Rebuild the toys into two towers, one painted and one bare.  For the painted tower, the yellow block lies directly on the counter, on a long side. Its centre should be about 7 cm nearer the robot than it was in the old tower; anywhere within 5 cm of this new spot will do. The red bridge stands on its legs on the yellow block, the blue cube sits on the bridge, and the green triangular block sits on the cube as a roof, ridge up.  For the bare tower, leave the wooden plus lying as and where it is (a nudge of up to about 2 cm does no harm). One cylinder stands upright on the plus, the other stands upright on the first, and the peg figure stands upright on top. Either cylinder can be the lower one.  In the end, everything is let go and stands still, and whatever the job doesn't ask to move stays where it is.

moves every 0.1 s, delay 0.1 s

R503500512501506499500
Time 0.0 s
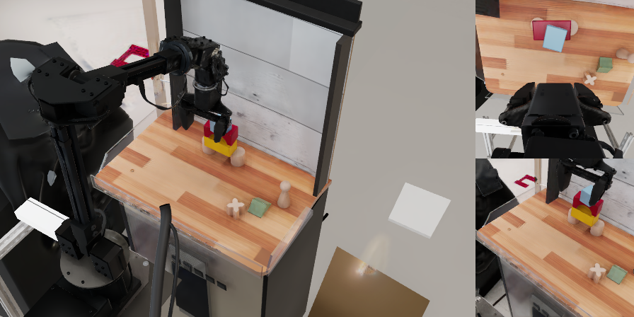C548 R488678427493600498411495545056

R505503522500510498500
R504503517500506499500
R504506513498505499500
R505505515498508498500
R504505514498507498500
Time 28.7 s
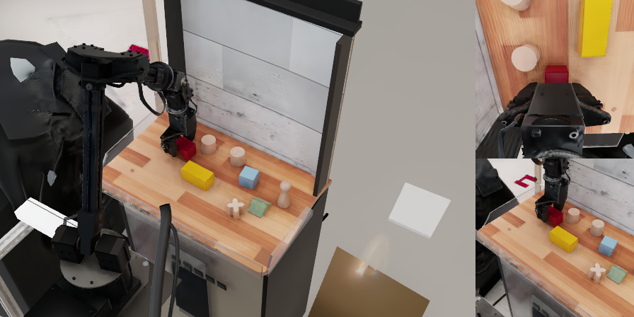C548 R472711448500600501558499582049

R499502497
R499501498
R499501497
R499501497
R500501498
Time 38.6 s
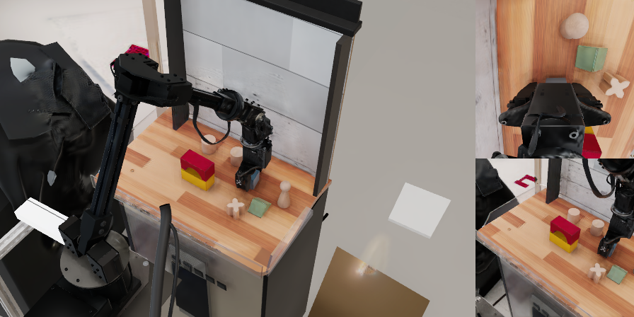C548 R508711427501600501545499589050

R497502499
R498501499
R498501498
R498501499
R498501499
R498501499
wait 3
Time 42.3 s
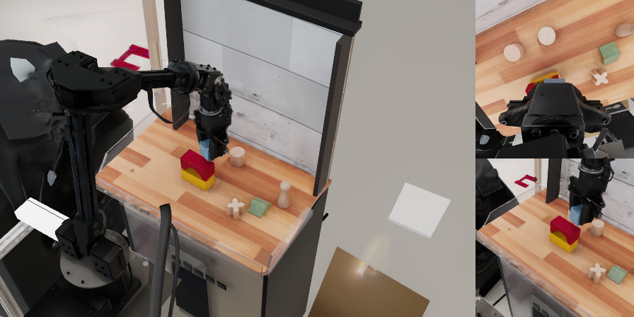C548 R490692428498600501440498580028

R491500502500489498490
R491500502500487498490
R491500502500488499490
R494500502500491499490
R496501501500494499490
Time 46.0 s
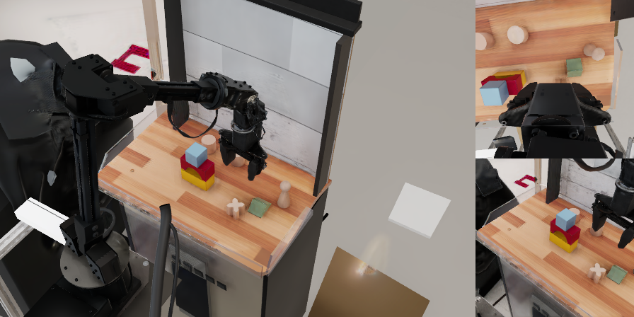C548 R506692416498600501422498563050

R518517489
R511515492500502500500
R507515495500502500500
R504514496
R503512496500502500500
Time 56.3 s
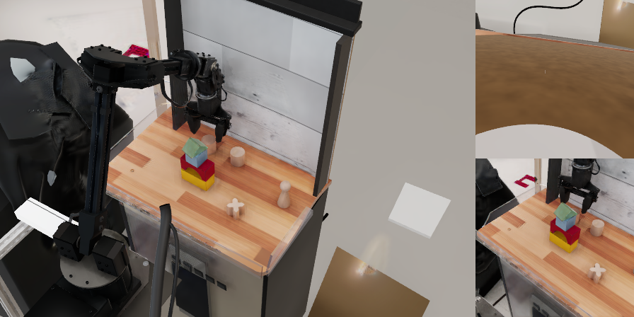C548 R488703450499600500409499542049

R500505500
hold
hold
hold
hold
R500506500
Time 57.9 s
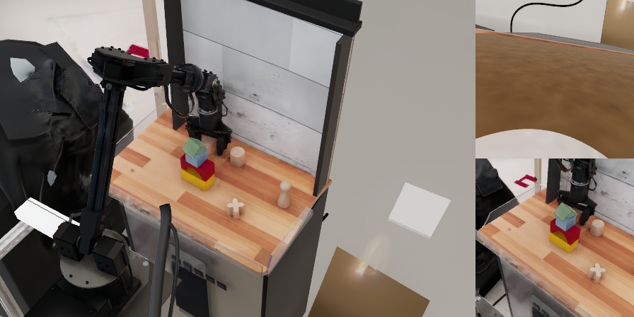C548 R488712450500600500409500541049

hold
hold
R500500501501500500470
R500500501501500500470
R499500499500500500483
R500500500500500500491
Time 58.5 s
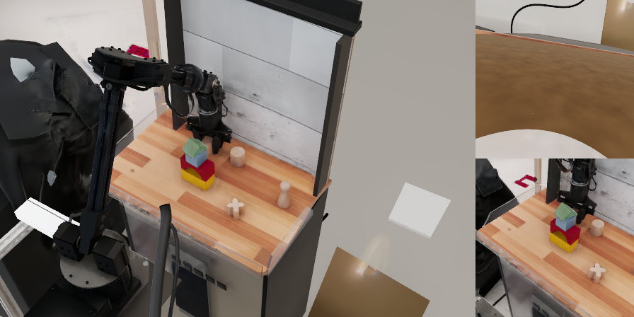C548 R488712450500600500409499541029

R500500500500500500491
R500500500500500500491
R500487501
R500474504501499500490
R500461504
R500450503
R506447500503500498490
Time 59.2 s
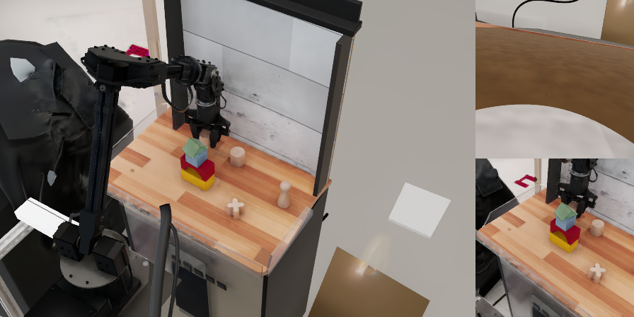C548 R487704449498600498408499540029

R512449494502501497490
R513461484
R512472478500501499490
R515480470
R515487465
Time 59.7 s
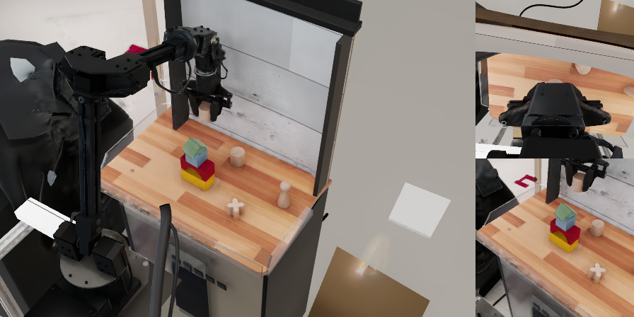C548 R489685444498600500408498539029

R512491476
R515494476
R517497468501501498490
R518498467501502497490
R518497468501502497490
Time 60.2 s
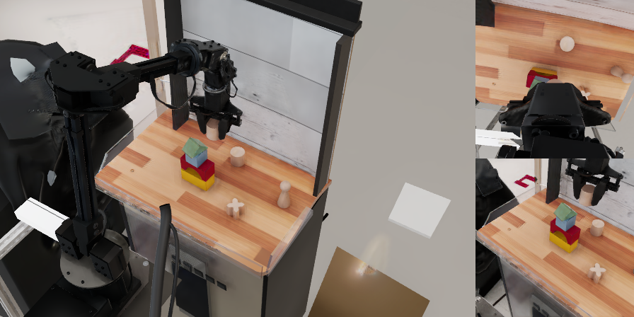C548 R493683430497600500408497540029

R517499465
R516499468
R515505470500502498490
R514512470
R512521474
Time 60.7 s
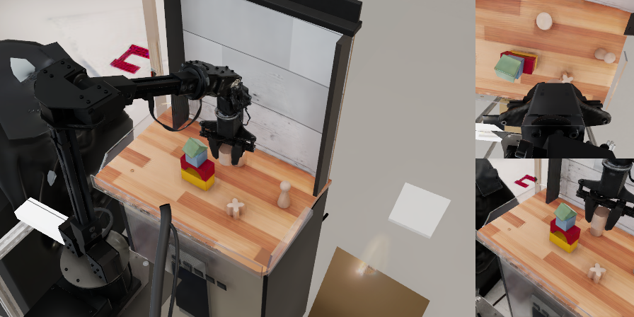C548 R499685416498600501408498539029

R509525481498502499490
R506521486
R504519491
R503517495499501500490
R503515496
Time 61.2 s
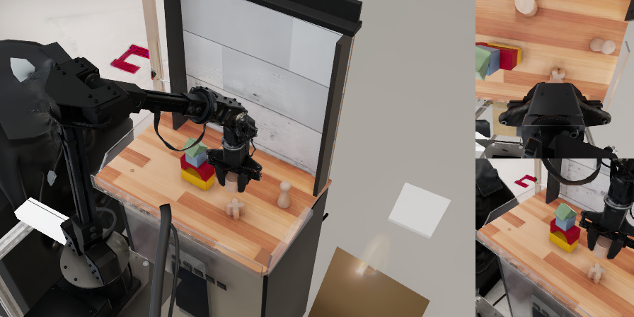C548 R502695410499600501409499541029

R503512496
R502510497
R502508497
R502508497
R503508498
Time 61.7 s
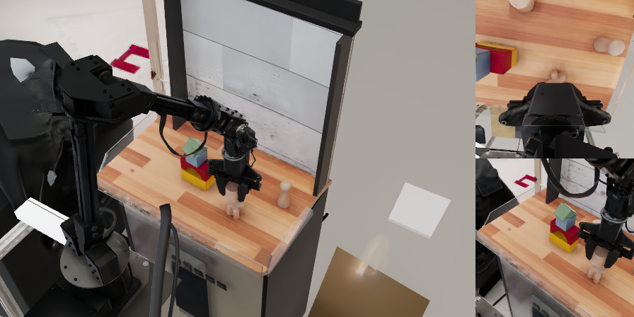C548 R502701410499600501409499541029

R503508498500501500490
R502506497
R502502497
R502501497
R503500498
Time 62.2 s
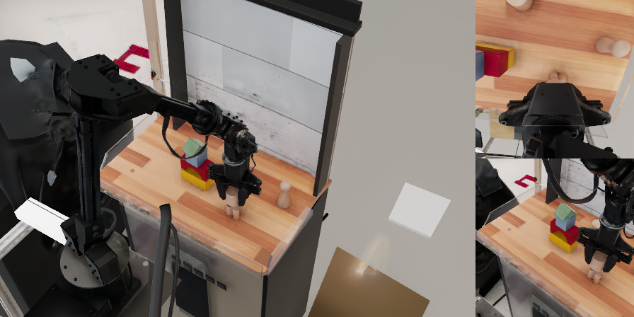C548 R502703410499600500409499541029

R503500498
R503500498
R503500498
R501500499
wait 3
R500503500
R500506500
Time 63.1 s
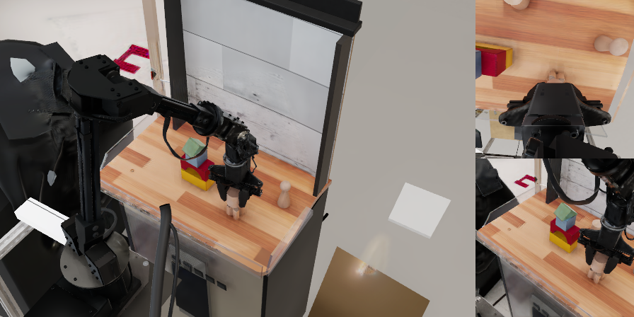C548 R502703409499600500409499541029

R500507500
R499506499
R499504499
hold
hold
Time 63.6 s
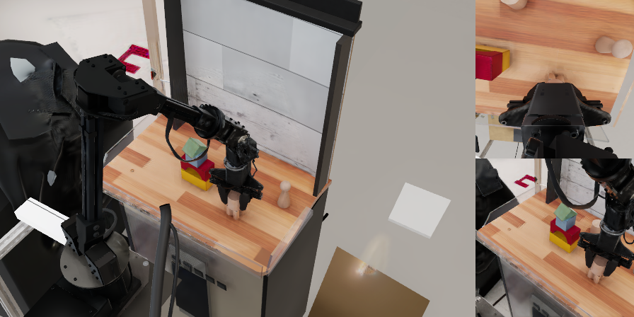C548 R502706409500600500409499541029

hold
hold
R500500500500499500522
R500499500500499500522
R501485501501500500514
R502470503
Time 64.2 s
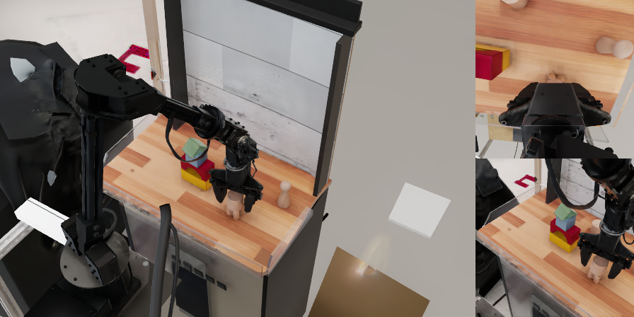C548 R502706409499600500409499541048

R502470509
R502477514502501498500
R499483524
R499483534500499500500
R498486534
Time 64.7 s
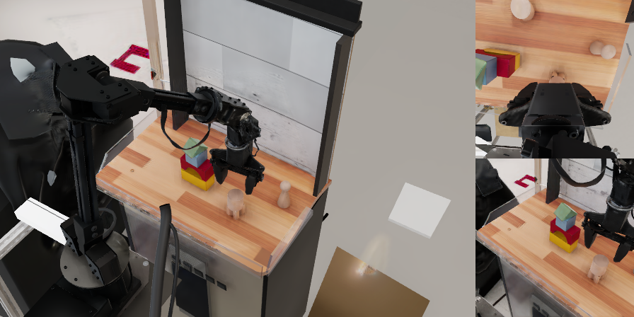C548 R503695414499600501410499543049

R497490534
R498491537
R498492537
R497498535
R497504534
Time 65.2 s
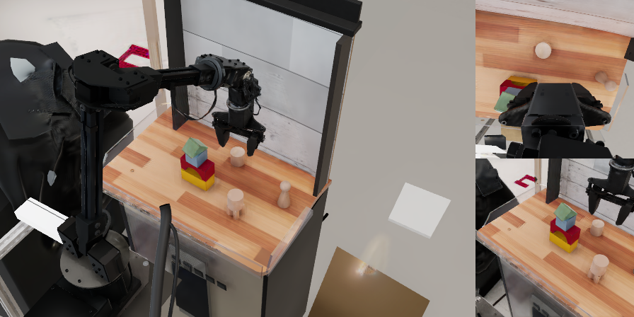C548 R503690431499600501409499542049

R497512528
R498518522500498500500
R498512513
R497512507
R497513505
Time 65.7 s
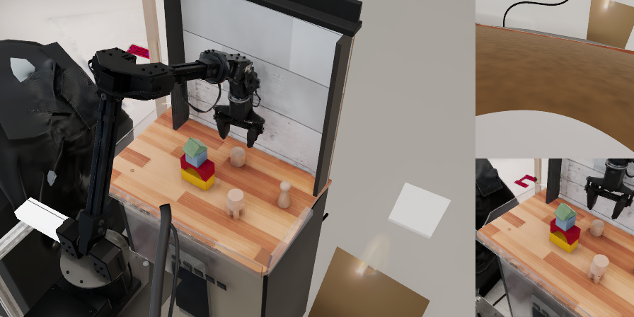C548 R503696440499600500408499540049

R496515503
R496512502
R496510502499500501500
R496508502
R496508503
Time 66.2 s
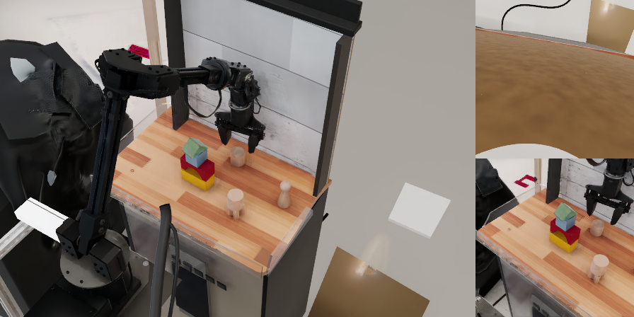C548 R504701441500600501408499540049

R497507503
R496508502
R496506502
R496503502
R496500502
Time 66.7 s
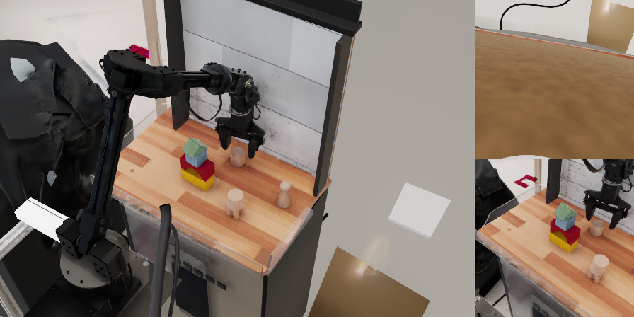C548 R504704441500600501408500540049

R496499503
R496500503
R496500503
R498499502
hold
hold
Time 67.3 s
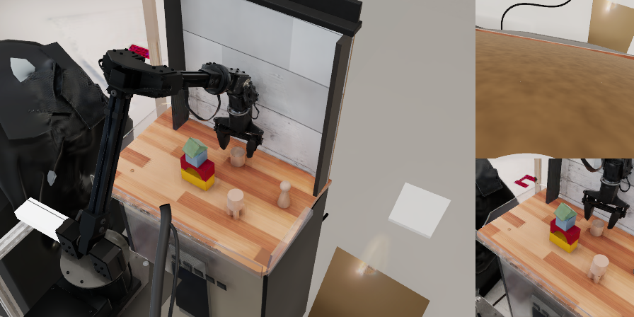C548 R503704441500600501408499540049

hold
R500506500
R500511500
R499513500
R499511499
R499509500
R499508500
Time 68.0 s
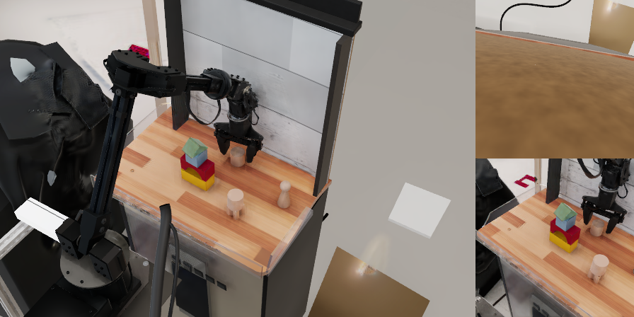C548 R503709442500600501408499540049

R499508499
R500508500499501500500
R500506500
R500503500
hold
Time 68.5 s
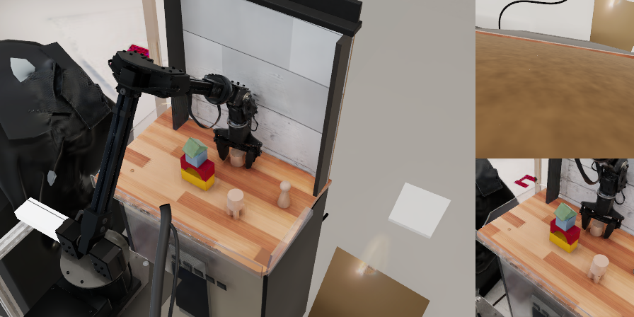C548 R503712441499600500409499541049

hold
hold
R501500501500499499470
R501500501500499499470
R500500500500499500483
R500500500500500500491
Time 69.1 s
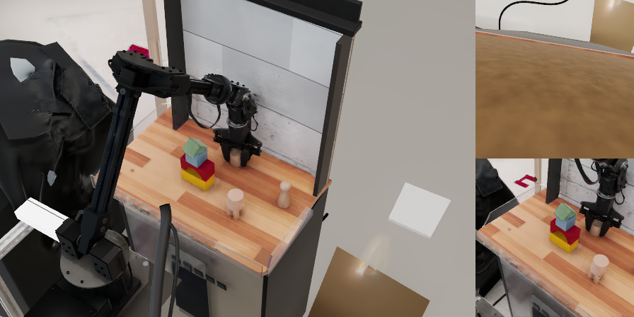C548 R503712441499600500409499541028

R500500500500500500491
R500500500500500500491
R501488502
R501475504501500500490
R500467495501501501490
R503461490501502500490
R502466483
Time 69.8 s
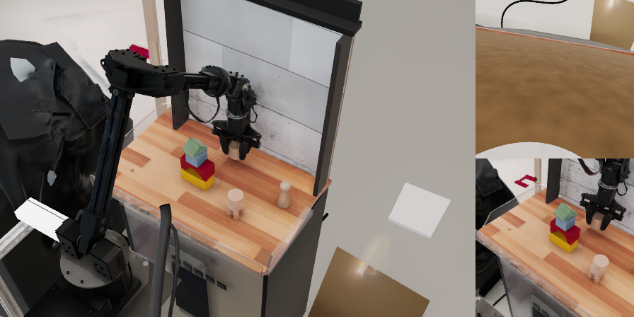C548 R502704441498600499409499541028

R501473479501500500490
R504481469501499499490
R506486463500499497490
R505491474
R505494474
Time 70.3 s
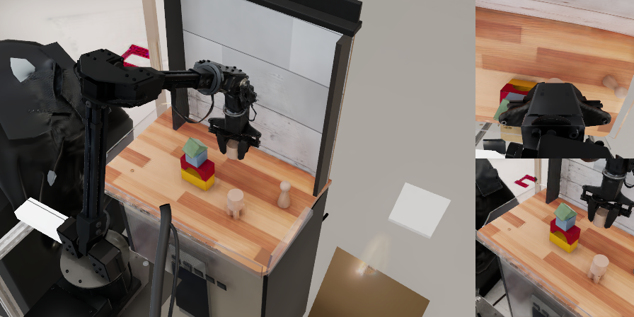C548 R502694429499600500409499541028

R502497468
R502497466
R504496478
R503498482
R502501482
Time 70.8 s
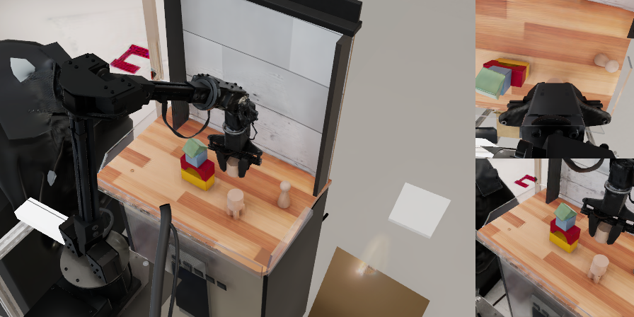C548 R502694418499600500409499541028

R502501482
R503500485
R503500487
R502500489
R502499491
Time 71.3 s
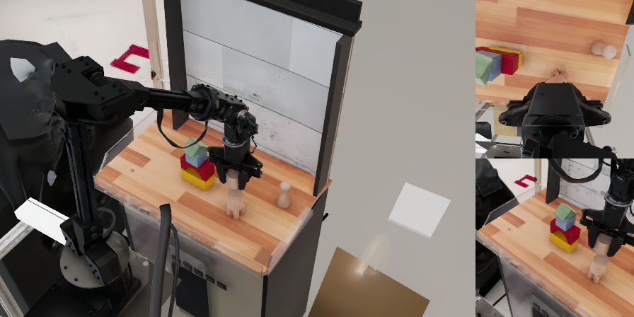C548 R502695412499600501409499541028

R502502493
R502504494499500500490
R501505493
R501503495
R502501496
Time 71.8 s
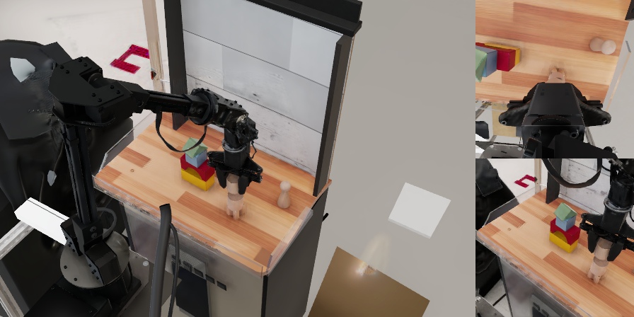C548 R502695410500600501409499541028

R502500496
R502500496
R502500496
R502500497
R501500498
hold
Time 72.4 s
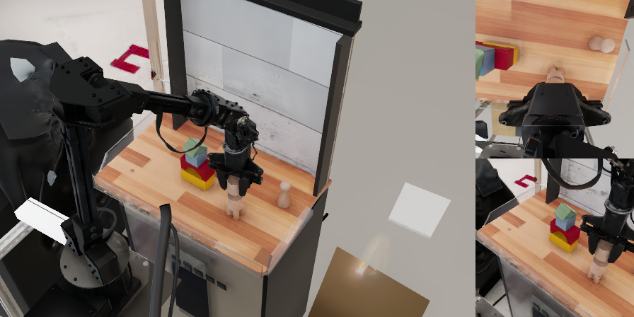C548 R502696409500600500409500541028

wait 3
R500503500
R500506501501501501490
R499508501
R498507500
R498504500
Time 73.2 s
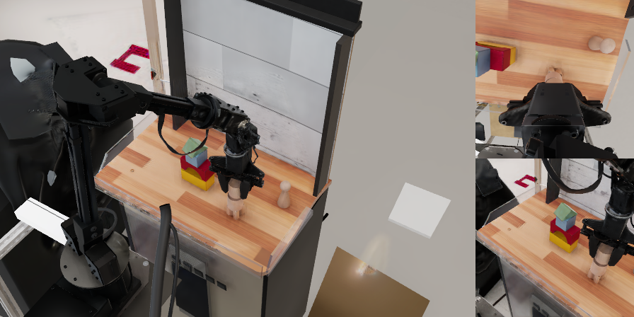C548 R503698409500600500409500541028

R499502501
R499501501
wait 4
R500501500500500500521
R500500501500500500521
R501485502501500500514
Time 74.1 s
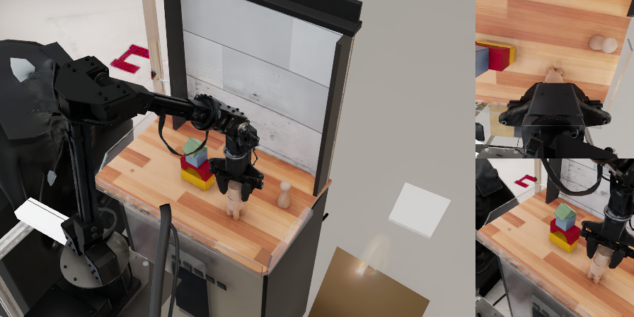C548 R503698409500600500409500541040

R501471503
R503471503
R508473505503501498500
R512484504501501500500
R517490505
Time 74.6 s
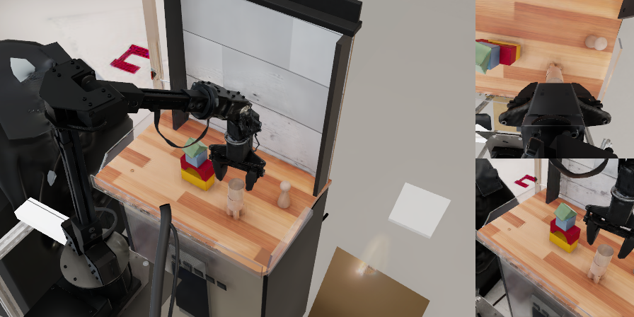C548 R503689409499600500409499541048

R526497507
R532504508
R527505506
R521509504
R519510505
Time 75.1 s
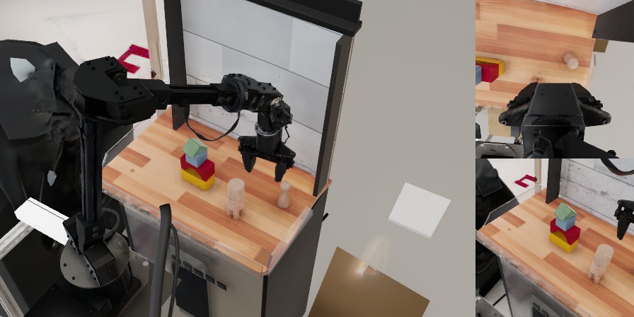C548 R516689413500600501409500541048

R517509504
R514507503
R508504503
R506504502
R506505501
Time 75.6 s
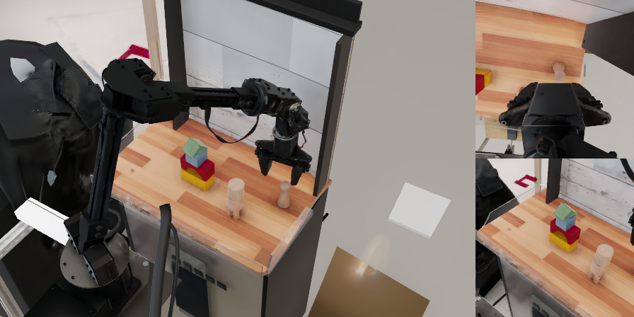C548 R523693414499600500409499541048

R506505501500500499500
R505505502
R505505503
R506505502500500498500
R505503501
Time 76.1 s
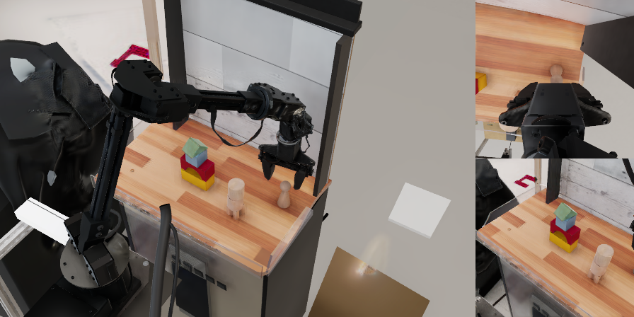C548 R524696415499600500409499541048

R503500501
R502499501
R502498501
R502499501
R502499501
hold
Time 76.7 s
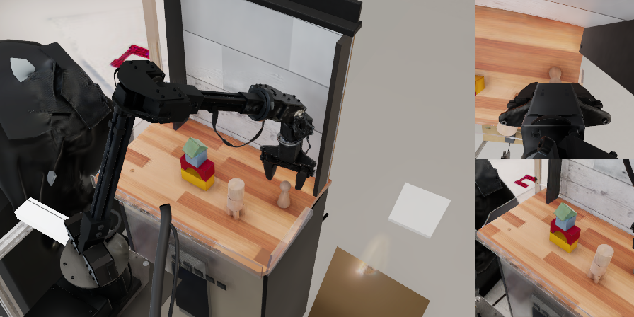C548 R525697415499600500409499541048

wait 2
R500506500500500501492
R499512500500500501492
R498513500
R497511499
R497509499
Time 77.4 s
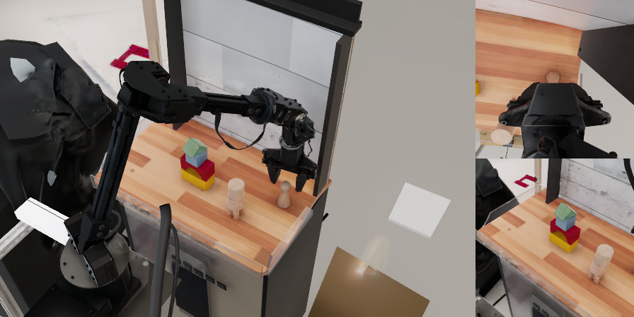C548 R526700416501600501409501541041

R496509499
R496509499500500502500
R496510499
R497508499
R497505500
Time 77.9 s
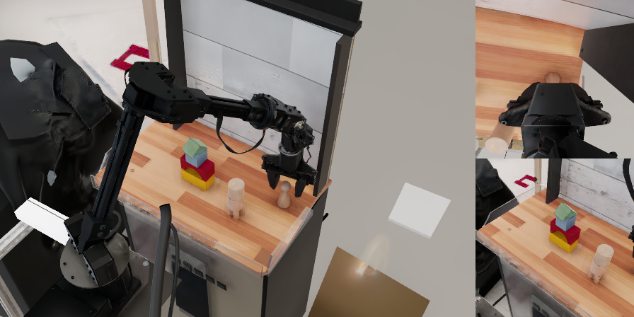C548 R526703415501600501409500541041

R497502499
R497502499
R497502499
R498501500
hold
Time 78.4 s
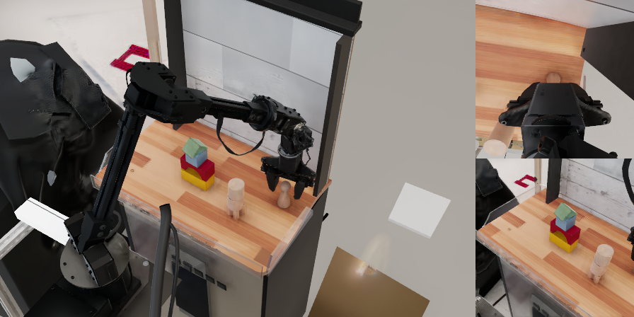C548 R525704415500600500409500541041

hold
R499500500500500501469
R500500500500500500469
R500500500500500500482
R500500500500500500492
R500500500500500500492
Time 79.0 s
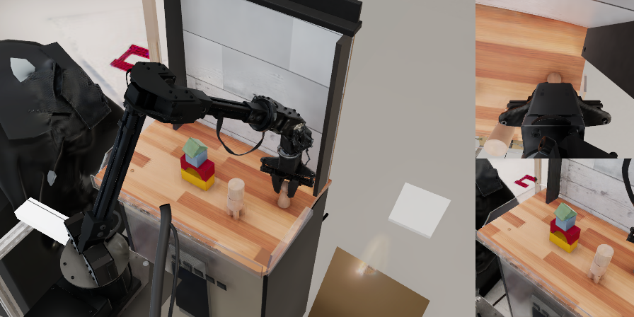C548 R525704415500600500409500541019

R500500500500500500492
R501488501
R502475503501500499490
R499461501
R498448500
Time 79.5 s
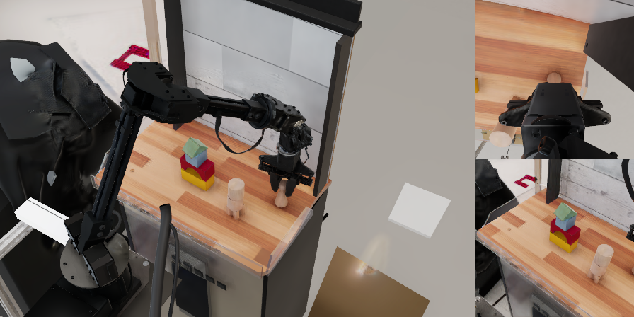C548 R524700414497600499409498541019

R486450500501500499490
R473457499501500500490
R467469495500499499490
R468479494
R473486494498499499490
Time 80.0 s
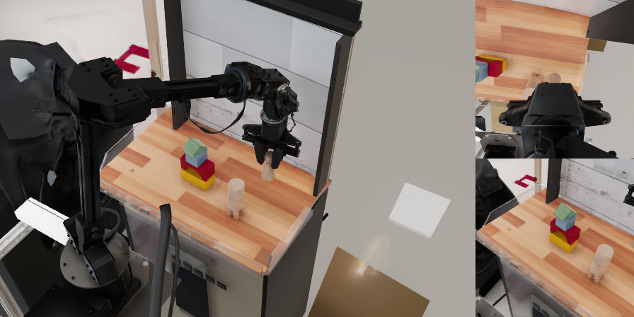C548 R515680412499600501409498541019

R481489495
R484494498500498498490
R485498498
R487499498
R490499500
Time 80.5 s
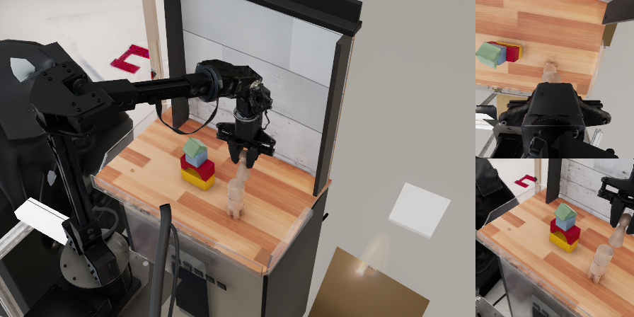C548 R505678409498600500409498541019

R493502500
R496504501
R497506501
R497506501
R497505500
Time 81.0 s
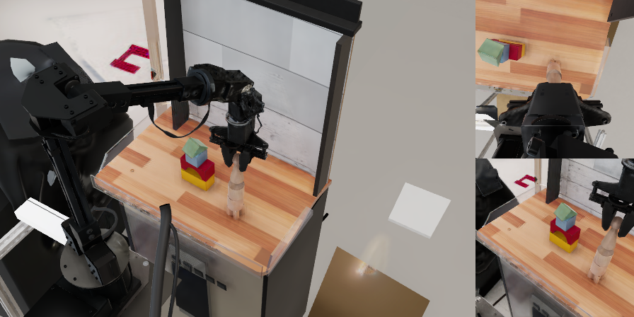C548 R503680409498600501409498541019

R499502501
hold
hold
hold
hold
hold
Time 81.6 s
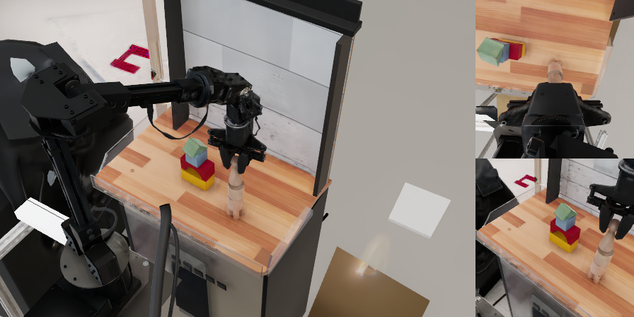C548 R503681409498600501409498541019

hold
hold
hold
R500503500
R500506500
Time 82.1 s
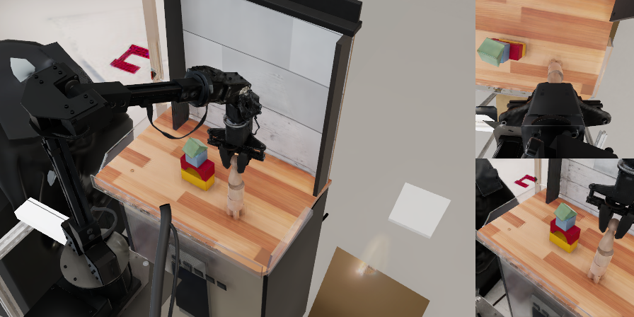C548 R503681409499600501408499540019

R500507499
R499507499
R499505499
R499503498
R499501499
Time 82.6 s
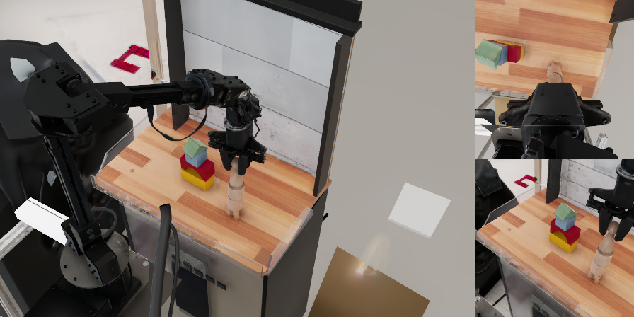C548 R503682409500600501408499540019

hold
R499502499
R499502499
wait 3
R500499500499500500532
R500499500499500500532
R500490500500500500522
R502480501501500499505
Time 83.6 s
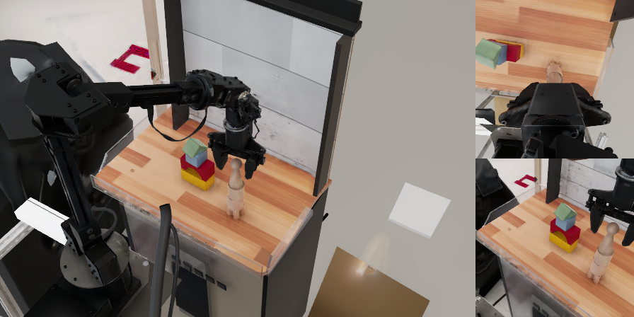C548 R502683409499600500409499540047

R501474501
R502469502
R501469501
R501468501
R501479501
